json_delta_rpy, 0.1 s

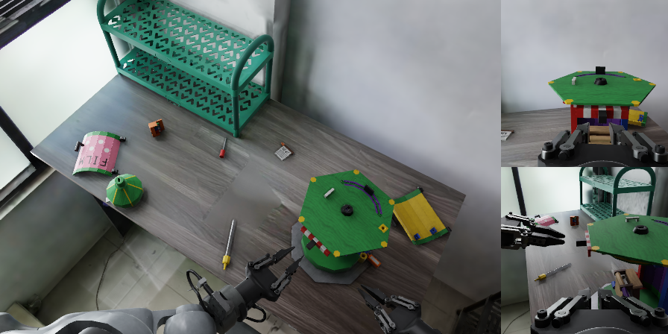R 376 -26 207, 29 86 -42, 95 -32 -1, 12. L 363 129 216, 93 -26 -24, -27 -96 2, 28. Camera 62 53 1073, 43 28 -86, 54 -84 0

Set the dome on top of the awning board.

{"left": {"position": {"x": -4.5, "y": 11.7, "z": -1.0}, "rotation": {"roll": 0.6, "pitch": -0.1, "yaw": -0.3}, "grip": 0.48}}
